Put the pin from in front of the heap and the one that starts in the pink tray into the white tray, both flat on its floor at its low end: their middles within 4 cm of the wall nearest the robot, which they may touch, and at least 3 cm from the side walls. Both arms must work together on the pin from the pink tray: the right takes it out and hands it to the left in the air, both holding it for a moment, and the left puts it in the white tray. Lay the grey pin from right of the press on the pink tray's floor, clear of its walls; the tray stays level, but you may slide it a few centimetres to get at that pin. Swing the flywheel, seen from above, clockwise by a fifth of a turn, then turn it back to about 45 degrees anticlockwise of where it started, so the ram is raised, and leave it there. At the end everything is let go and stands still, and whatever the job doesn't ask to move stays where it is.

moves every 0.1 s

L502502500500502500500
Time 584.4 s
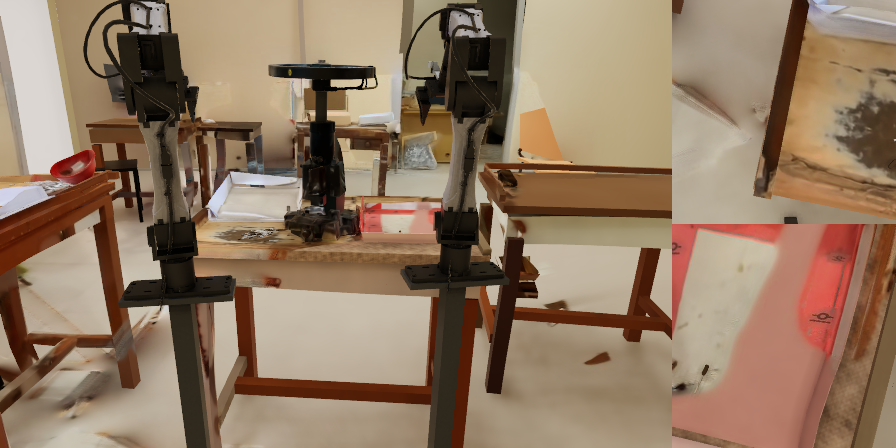C518 R562530548495590544599500512094 L402527532496587548599499511094

L504504500499504501500
L509510500498509502495
L513513500498513503495
L520518500498519504492
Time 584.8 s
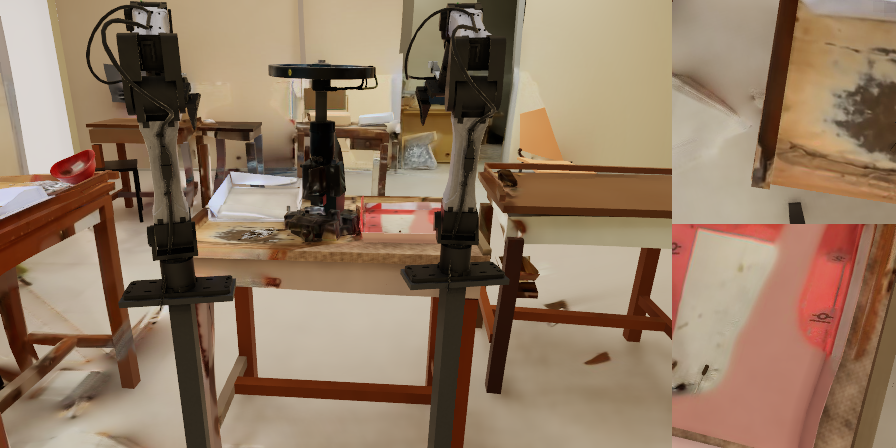C518 R562530548495590544599500512094 L404532532499590544600500504089

L523518501499524505492
L526517501500526505492
L527515501501528505493
L528514501502528504492
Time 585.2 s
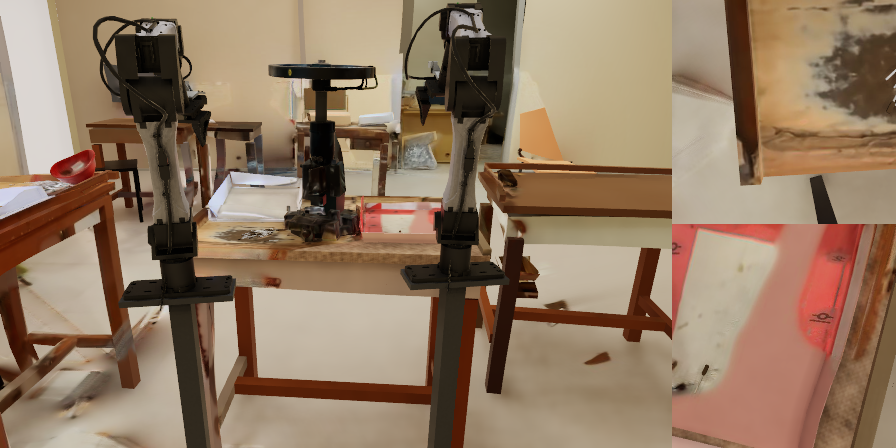C518 R562530548495590544599500512094 L410540532503593537599503483079

L529515500501529503492
L529515500501529503492
L530516500501529503492
L530518500500529503492
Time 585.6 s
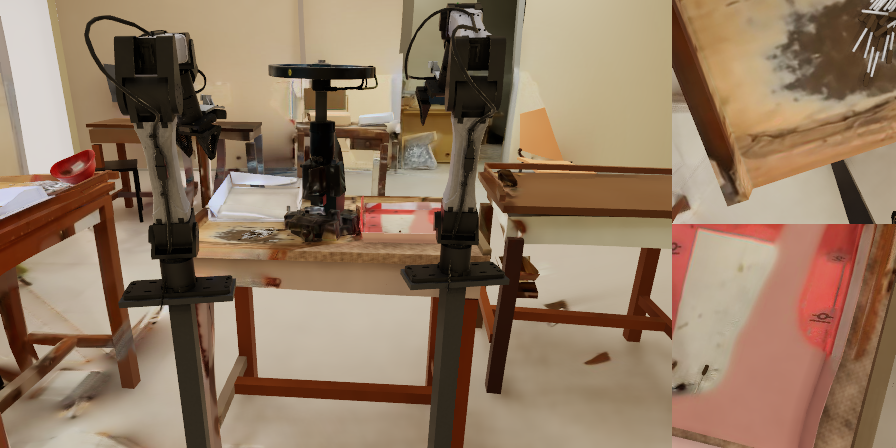C518 R562530548495590544599500512094 L419549531510595531589506454065

L529519501500528502492
L529520501499528502492
L529522501498528502492
L529524501497528502492
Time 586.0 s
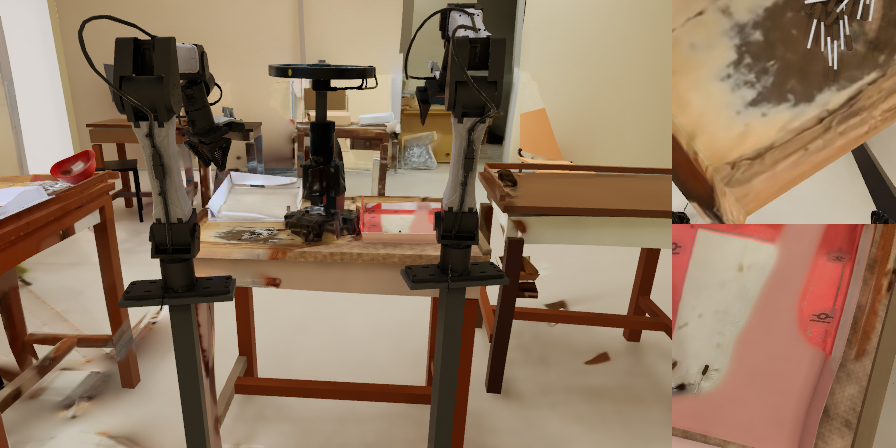C518 R562530548495590544599500512094 L427555531513596525573508432054

L528526501496528502492
L528526501496528502492
L528526500495528502492
L528526499495528502492
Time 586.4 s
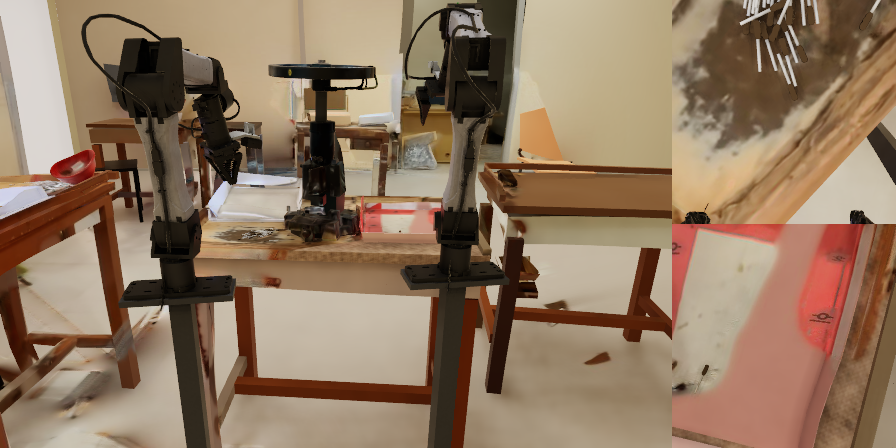C518 R562530548495590544599500512094 L434563531515597517555506417043

L527526499495527503492
L526527498495527503492
L525527497495527503492
L523529497495525503492
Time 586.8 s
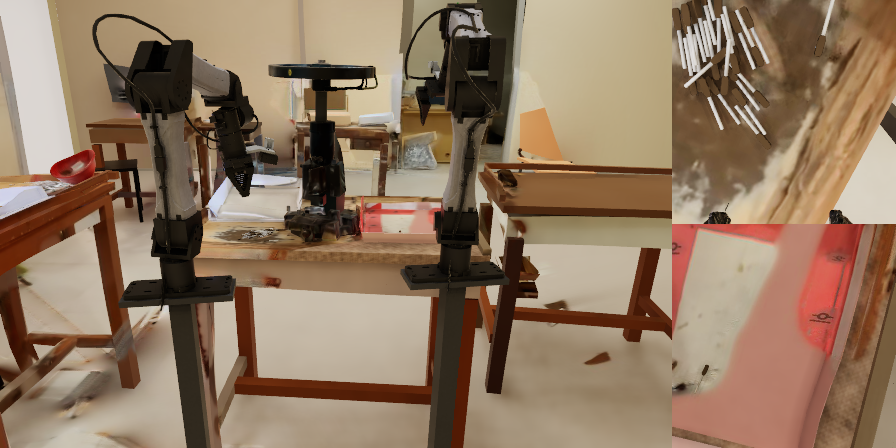C518 R562530548495590544599500512094 L442571531515599508531503405032

L522530497495523504492
L521534498496518503492
L519538500497514503494
L515537501499508502494
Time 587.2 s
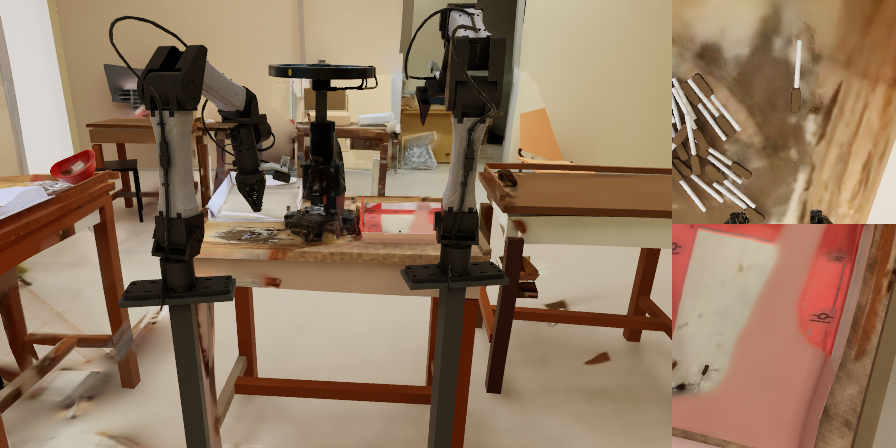C518 R562530548495590544599500512094 L450583531513599501511499401020

L513535503500505501500
L510525503
L508517503
L505510501
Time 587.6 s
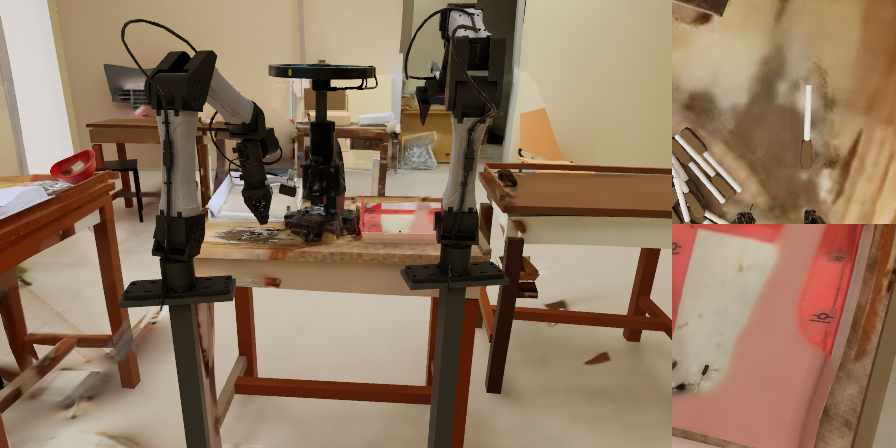C518 R562530548495590544599500512094 L453590533514599502508501400018

L502506498
L500505496
L499505494497500501500
L499505493496500502500
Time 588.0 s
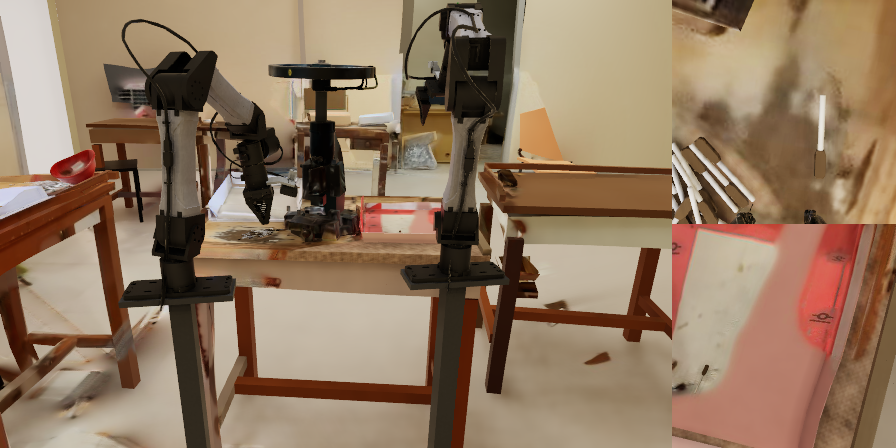C518 R562530548495590544599500512094 L454590533514599503507502400018

L499505493496500502500
L499505493496500502500
L499504493496500501500
L499504493497500501500
L500504493497500501500
L499504493497500501500
L499503493496500501500
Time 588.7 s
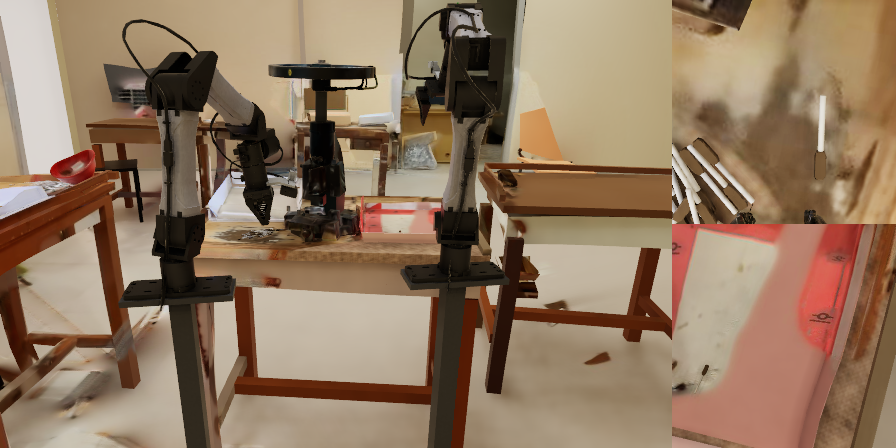C518 R562530548495590544599500512094 L453591533514599503507502400018

L499503493496500501500
L499505493496499501500
L500506492496499501500
L500511490496498501500
L500516488496497501500
L501521487496496501500
L502522489497496501500
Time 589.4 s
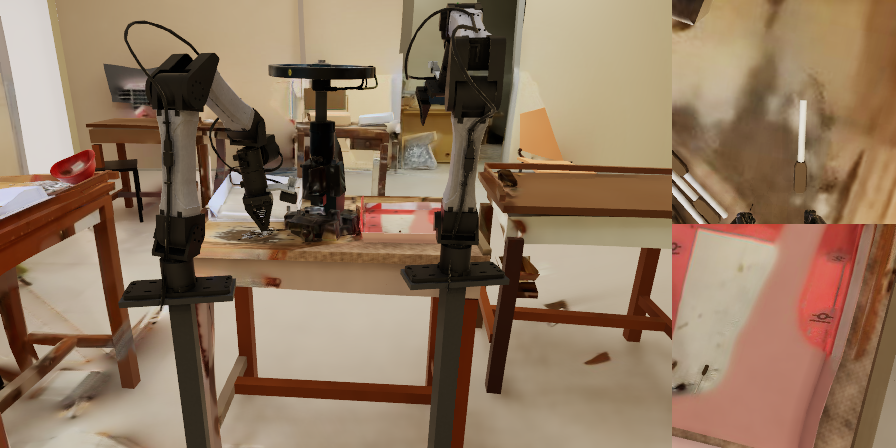C518 R562530548495590544599500512094 L453595531514599502509501400018

L503519492498497501500
L502517495498497501500
L502514497
L502514497
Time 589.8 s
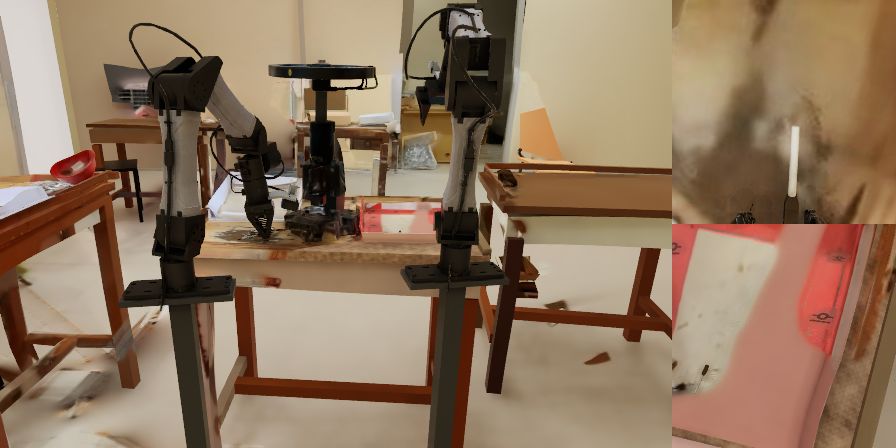C518 R562530548495590544599500512094 L454599531514599503511501401018

L501512495
L500509494
L500506494
L500505494
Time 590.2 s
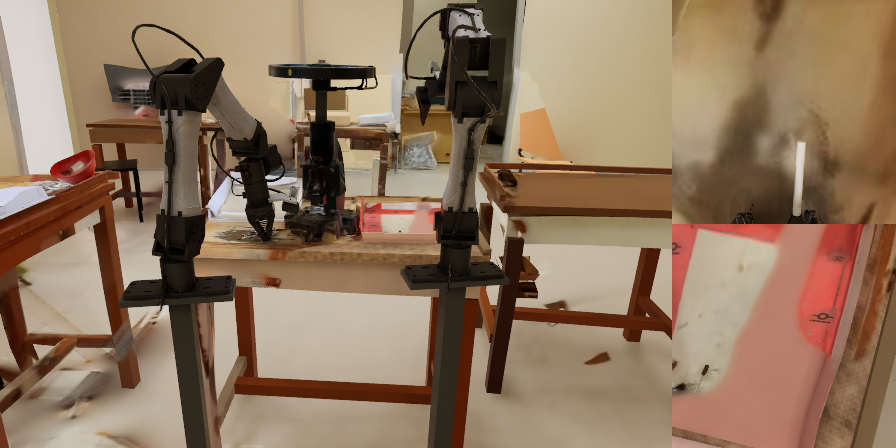C518 R562530548495590544599500512094 L454600531514599503511502401018

L499505494497499502495
L499505493497499502495
L499505493497499502495
L499505492497500501500
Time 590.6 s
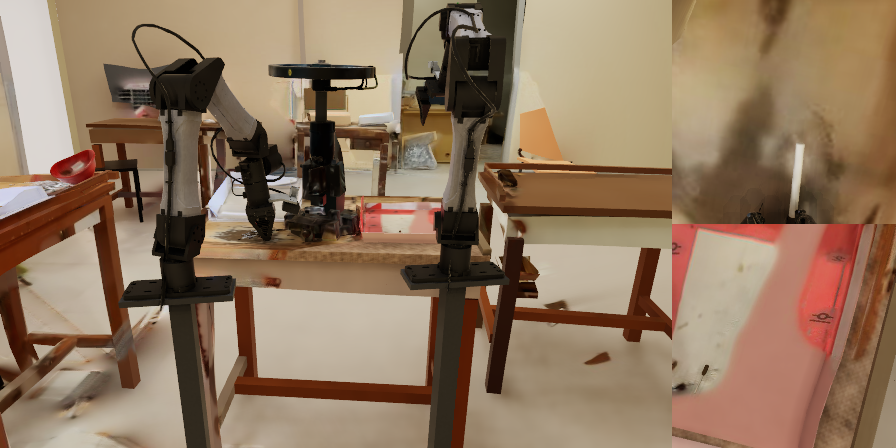C518 R562530548495590544599500512094 L454600531514599504512502401012

L499505492496500501500
L499505492496500501500
L499505492496500501500
L499505492496500501500
L499505492496500501495
L499505492496500501495
L499505493497499501500
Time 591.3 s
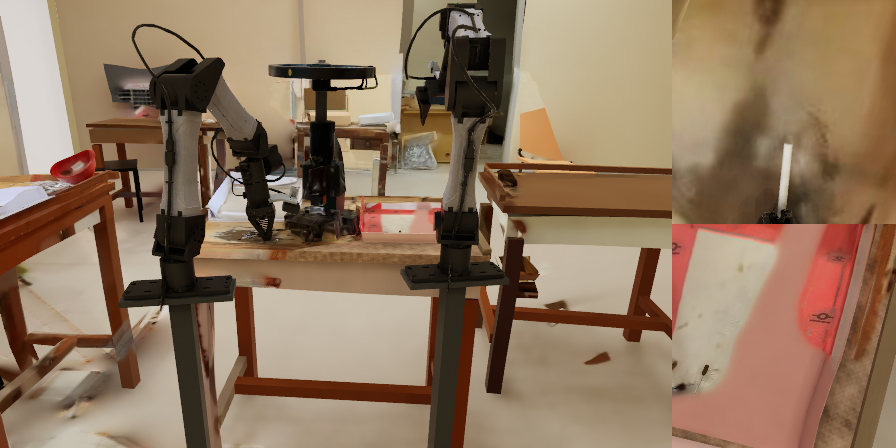C518 R562530548495590544599500512094 L454600531514599503511502401004

L499505494497499501500
L499505494497499501500
L499505494
L499505494497500501496
L499505494497500501500
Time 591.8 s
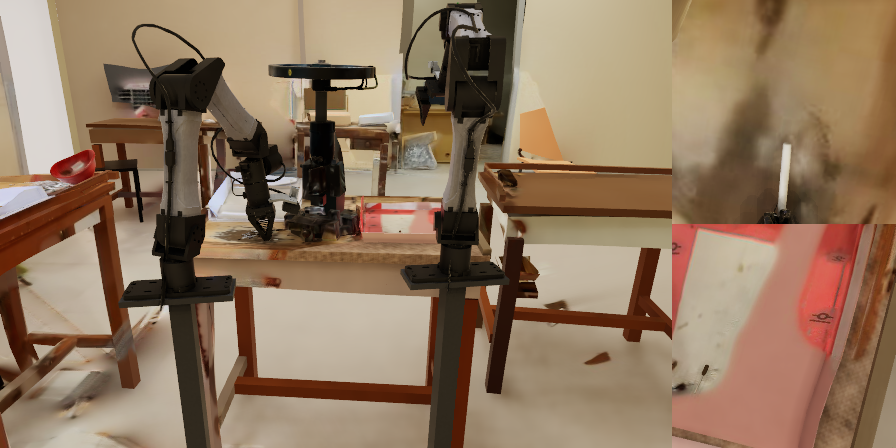C518 R562530548495590544599500512094 L454600531514599503512502401003

L499505494497500501500
L499505494497500501500
L499505494497500501500
L499504494497500501506
L499504494
L499504494
L499504494
L498495494
L497485494497500501500
L496475494
L496465495
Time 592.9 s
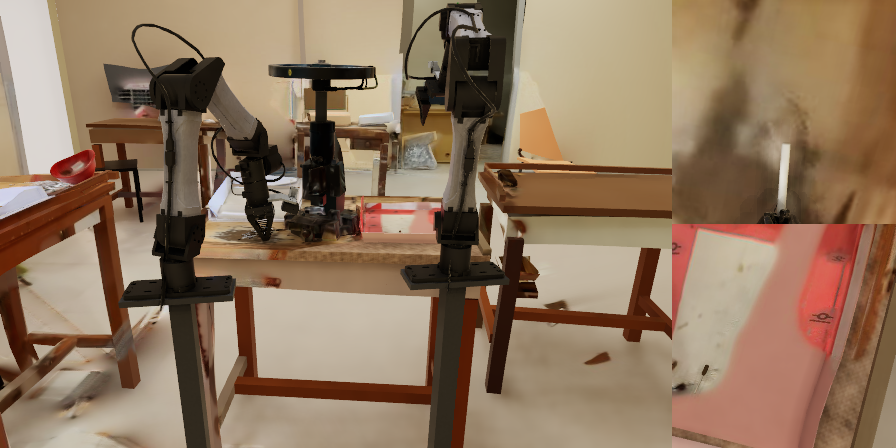C518 R562530548495590544599500512094 L454600529512599500512498401004

L497460499
L497457501
L497461500
L497465500503500499500
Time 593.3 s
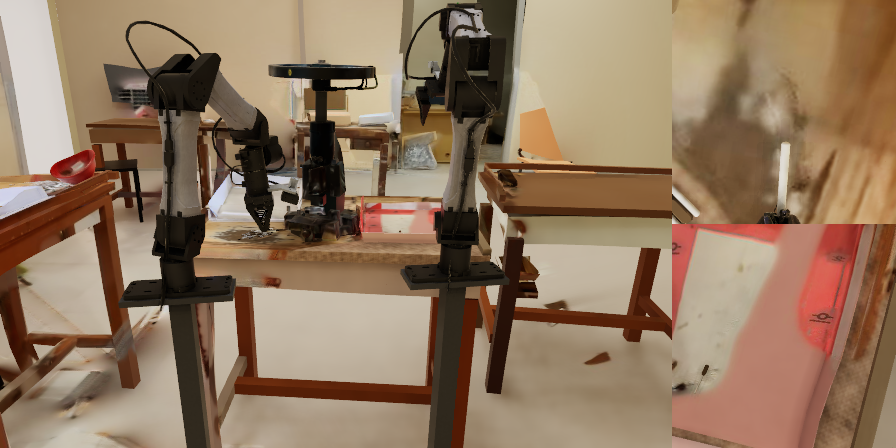C518 R562530548495590544599500512094 L453593529511599498512497401004

L498472500503500499500
L499476501503500498500
L499477503504500498500
L499477505505500498500
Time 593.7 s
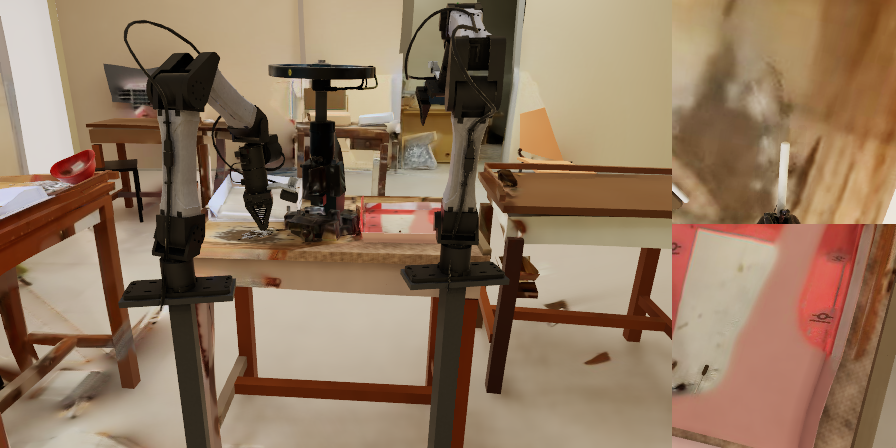C518 R562530548495590544599500512094 L453593528511599496512495401004

L500477505505500498500
L500477505505500498500
L500477506505500498500
L500477506506500498500
L500478506506500498500
L500478506505500498500
L500478506505500498500
L500478506505500498500
L500478505505500498500
L500500500500500500500
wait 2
L500497501
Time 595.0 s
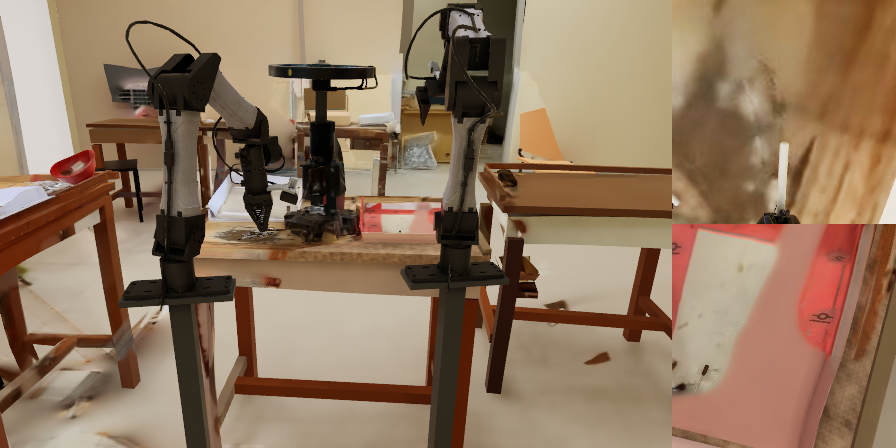C518 R562530548495590544599500512094 L453593527510599495512494401003

L500495503
L500495503
R499505500499501501500 L499493504
R497510499497503502500 L498492505
R493525498493506504495 L488479514
R490537497490510506495 L478465523
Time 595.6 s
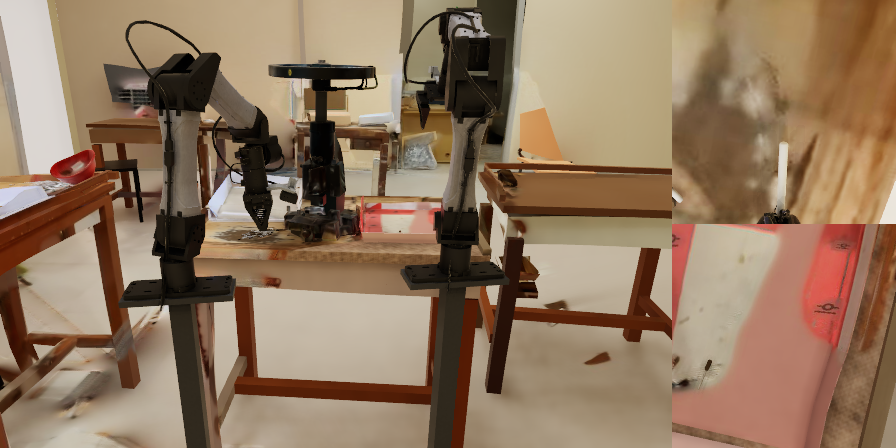C518 R562535548494592540600503509091 L452592529510599495512494401003

R486550496487514508492 L466460538505503499500
R484554496486517509492 L458463544505506499500
R484557496486519510492 L455472543504510500500
R483557498486520510492 L455475543504513500500
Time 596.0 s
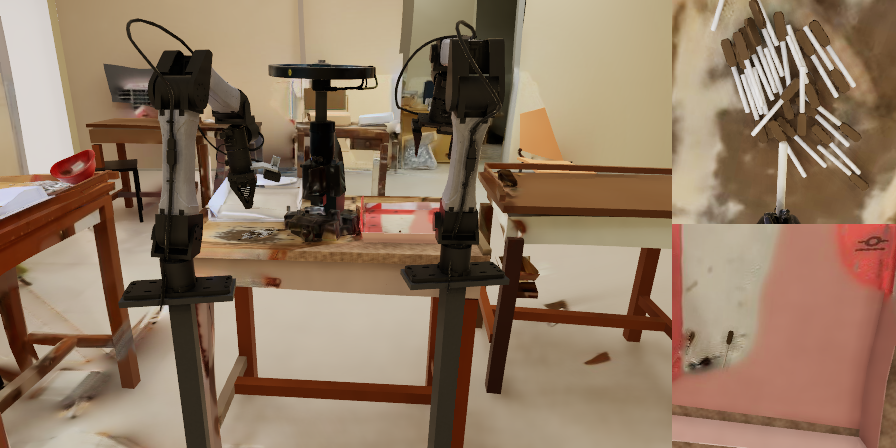C518 R557553545491597524599511494080 L440583546512599503512502401003

R482558499486520510492 L457476544505514499500
R479558501486519510492 L458475545506514499500
R476554502488516508492 L467480544505512498500
R474550503489514505492 L475485542503511498500
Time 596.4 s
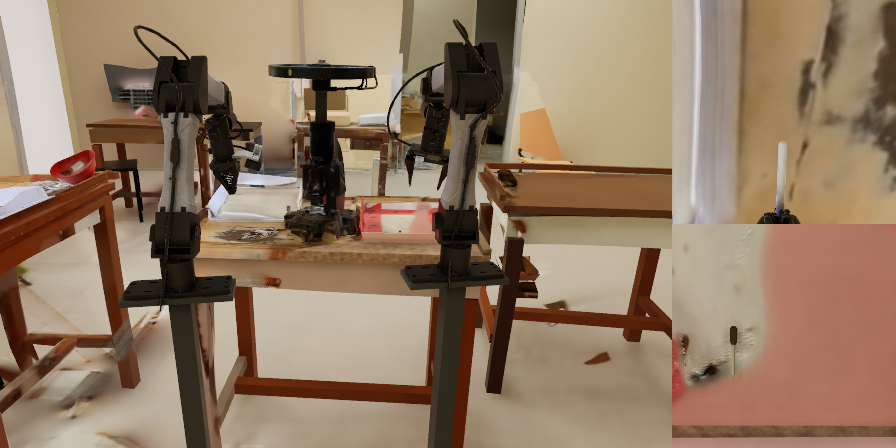C518 R552572544488599510596514475068 L427578564511599510504509400003

R473545505492510501492 L487492540501509498500
R473542505494508497492 L494496539499507497500
R477537505495506495492 L497498534498504497500
R481533505496505493492 L497498529497503497500
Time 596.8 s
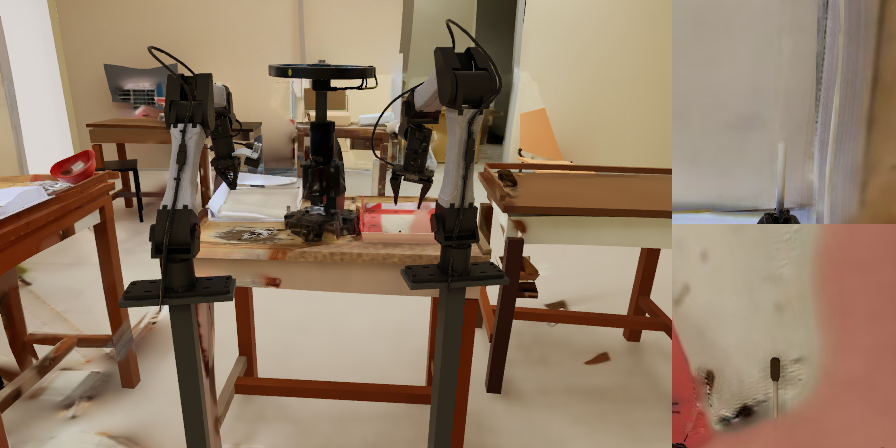C518 R544583546488599505595513471058 L425579578511599511499512401003

R489525503497505493492 L497496515497502497500
R494519500497504494492 L497494506497502497500
R500512497497503495492 L498493496496501497500
R503508496497503496492 L498491495498501497500
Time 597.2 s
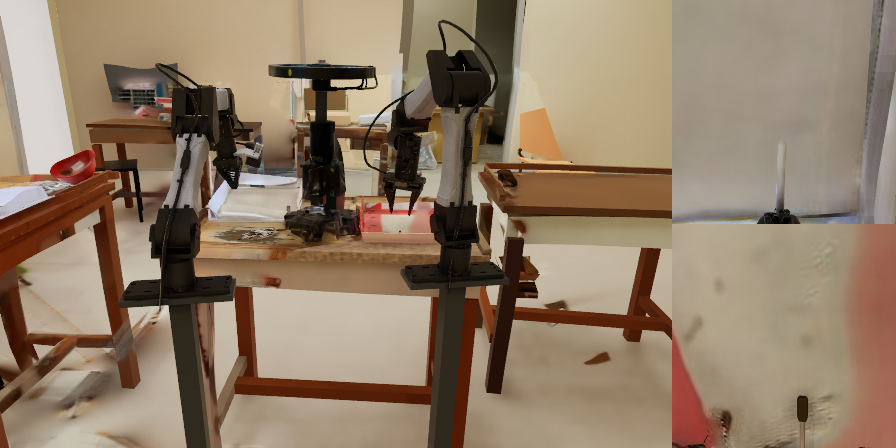C518 R540589548492600505594509468045 L424580585511599510498511401003

R503506494497502496492 L498492493498501496500
R503505493497501497492 L498493493498501496500
R502505492496501497492 L498493494498501497500
R502505492496500497492 L497493495499501497500
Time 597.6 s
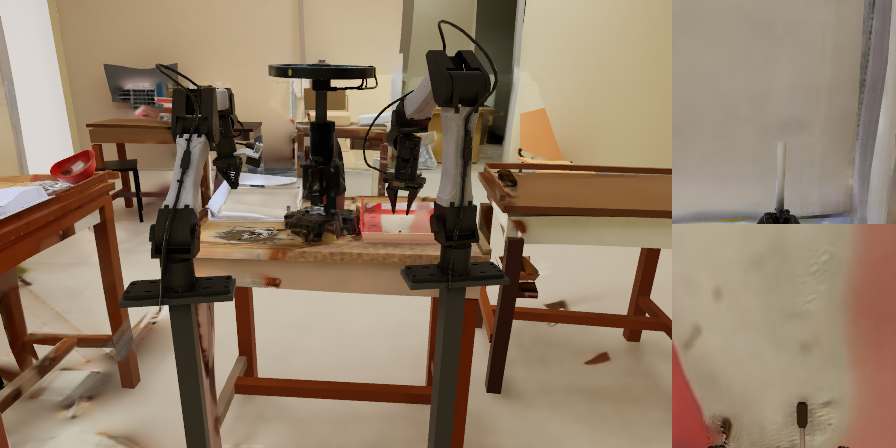C518 R540589549493600505594509467035 L424580584512599509498510400003

R502505492496500497492 L497493496499501497500
R502505492496500497492 L497493497499501497500
R502505492496500497492 L497493497499501497500
R502505492496500497492 L497493497500501497500
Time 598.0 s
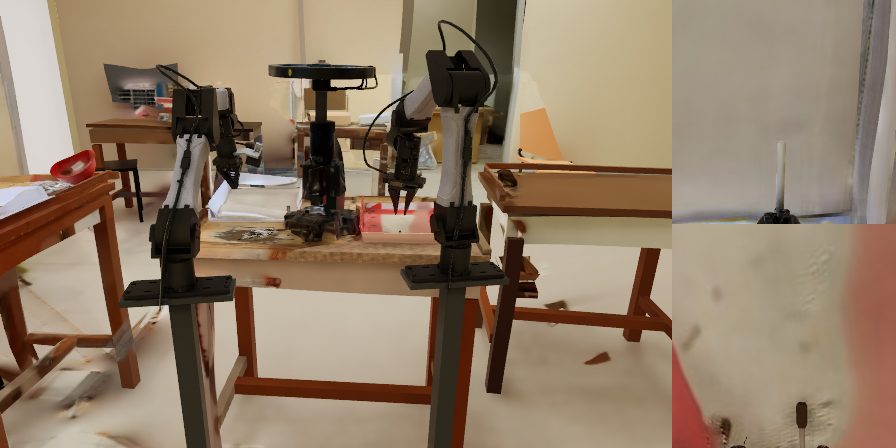C518 R540589549493600505594509467022 L424580584512599509497509400003

R502505492496500497492 L497493496499501497500
R502505492496500497493 L497493496499501497500
R503504492497500498500 L497493496500501497500
R503502493497501498500 L497494496500501497500
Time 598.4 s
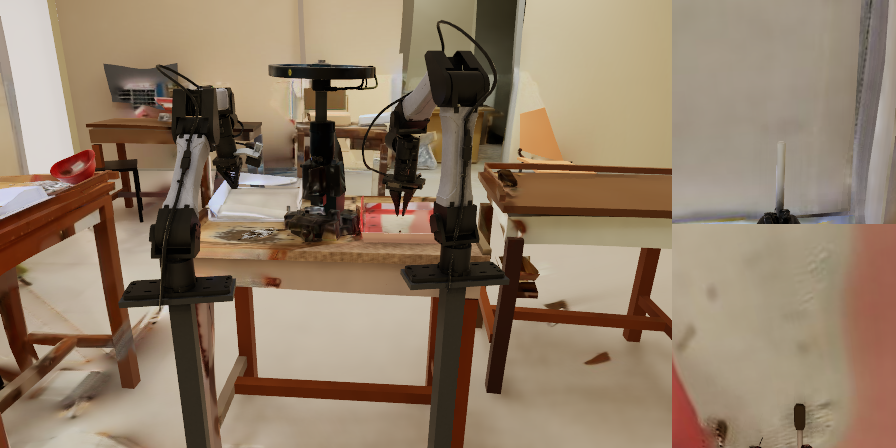C518 R540590548494600504594507467014 L424580584512599508497509400003

R503502493 L497494497500501497500
R502501494 L497493497500501497500
R502501494 L497492498500500497500
R501501494 L497492498500500497500
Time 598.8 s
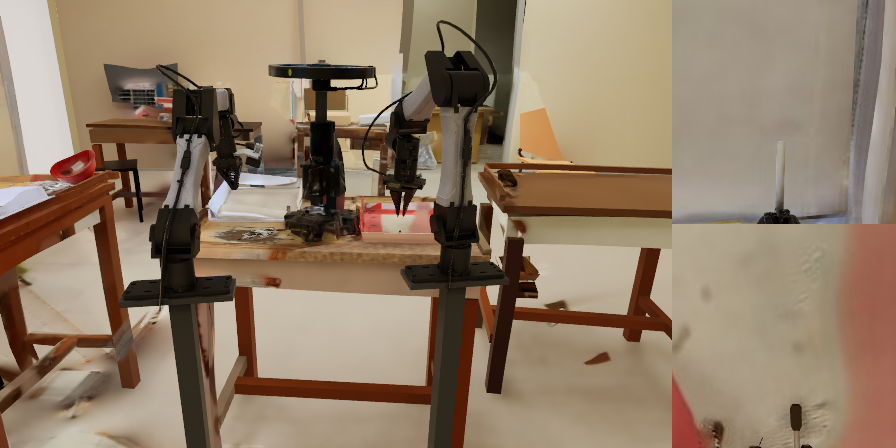C518 R540590548495600504594506467014 L424581584512599508497508400003

R501501494 L497492498501500497500
R501501494 L497492498501500497500
R502501494 L497492498500500497500
R502501494 L497491498501500497500
R502501494 L497491498501500497500
R502501494 L497491498501500497500
R502501494 L497491498501500497500
R501501495 L497491498501500497500
R501501496 L498492498
R501501497 L499492498
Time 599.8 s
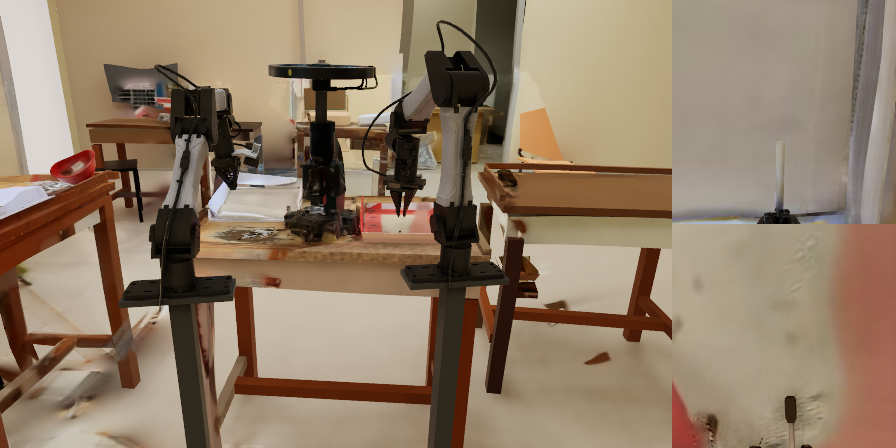C518 R540590547495600503594505467014 L423581584513599508498508400003

R501501498 L501492498
L502492498
L501492498
L501492498
R500502498 L501493498
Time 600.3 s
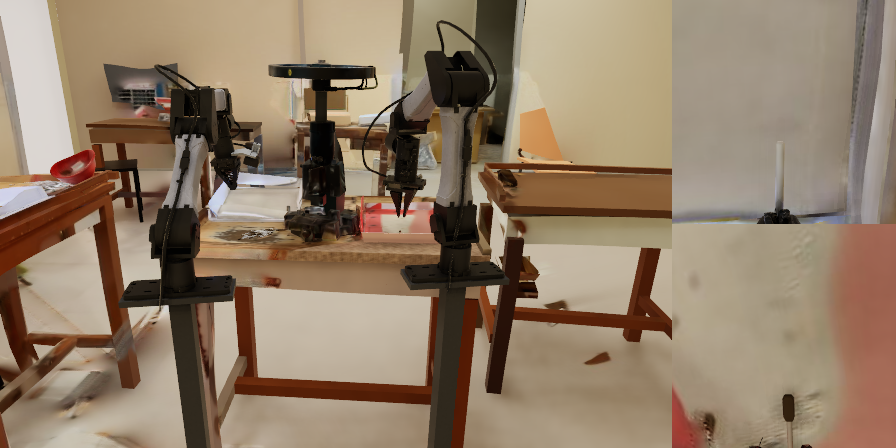C518 R540591547495600502594505467014 L424580584514599508498508400003

R500503498499499500500 L501493498
R498507496499498499500 L501497498499500500500
R497511496499497498500 L500501498
R496516494499496497500 L500508498496498500500
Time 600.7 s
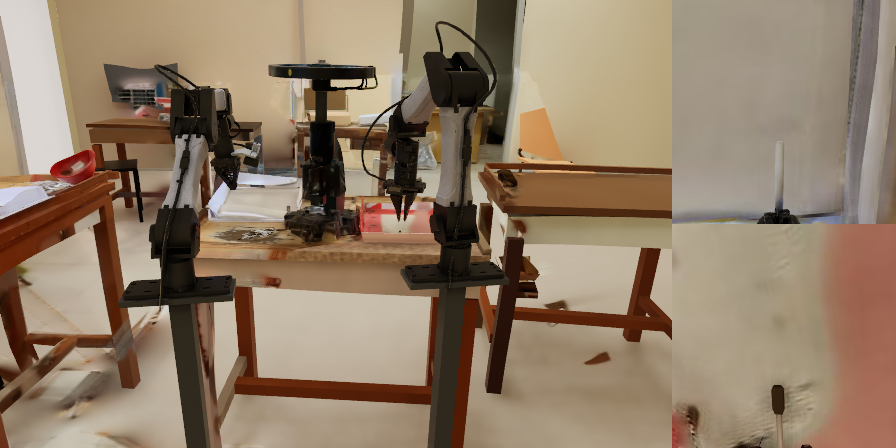C518 R540593544497600499595502468014 L424580583514599507498508400003

R495519496500495497500 L500516499495497500500
R496517502502496498500 L500523499494497500500
R496514506504498499500 L500530498494496500500
R497511510505499500500 L500533499495497500500
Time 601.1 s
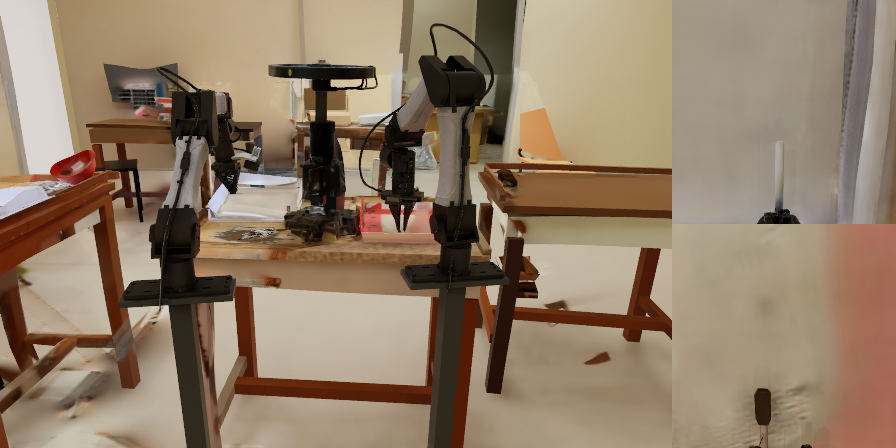C518 R540599541500600495596498471014 L424585582514599503499504400003

R497510510505499501500 L499533500497497500500
R497508511505500501500 L499529505
R497506510504500501500 L499526507501497500500
R497504510504500501500 L499520509503497500500
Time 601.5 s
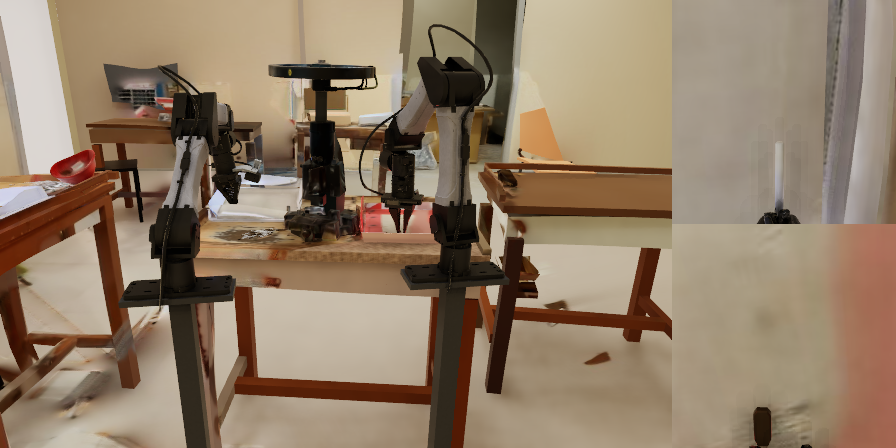C518 R540600541501600496596498471014 L424593581514599500499500400003

R497504509504500501500 L499516509503497500500
R497504509504500501500 L499515507502497501500
R497504509504500501500 L499512508502497501500
R497504509504500501495 L499511506
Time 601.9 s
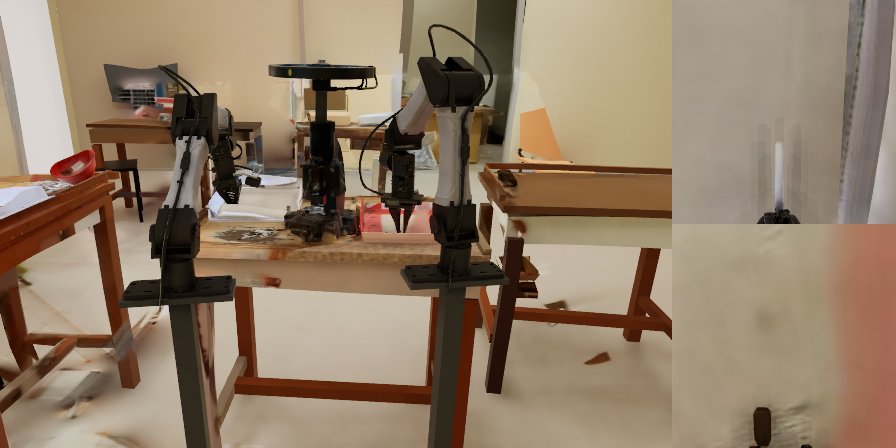C518 R540600541501600496596498472013 L424595582514599501499501400003

R497504509504500501495 L499510505
R498504508503500501495 L499510503
R500504507503500500495 L499509503
R500504507503500500495 L499509502
